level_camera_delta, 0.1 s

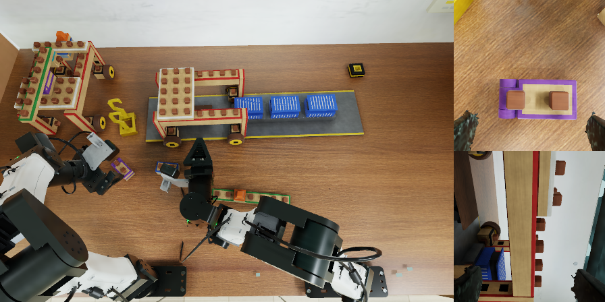R -78 655 261, -3 1 100, 1 -100 1, 65. L -334 727 231, 35 87 36, 72 -1 -69, 77. Camera 785, -1 93 36, 100 1 0

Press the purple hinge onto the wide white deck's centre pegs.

R500500500500500500500 L506512496498499499501
